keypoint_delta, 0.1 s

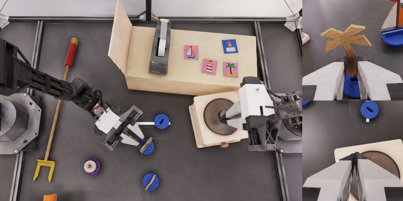R 194 544 123, -57 82 0, -1 -1 100, 0. L -14 729 89, 77 28 -57, -63 20 -75, 8. Camera 795, 1 95 30, 100 -1 0

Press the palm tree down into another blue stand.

R500500500500500500500500500 L500502499504500506494504493
